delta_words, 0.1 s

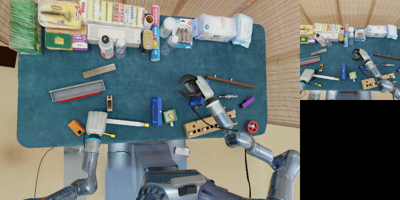R 287 741 90, -97 26 0, 0 -1 100, 35, tips -19 95 119, -36 122 141, -40 78 98, -55 78 85, -68 79 71. L -48 887 -66, 26 96 -4, 13 0 99, 20, tips -7 99 113, 12 115 145, 17 79 86, 33 80 75, 51 81 70. Camera 948, 20 98 4, 98 -20 0

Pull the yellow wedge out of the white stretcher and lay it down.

R left 26 down 18 near 2 tipaway 0 close 1t500500499i500499500 L left 21 up 38 away 32 ccw 1 close 20t500500500i500499500
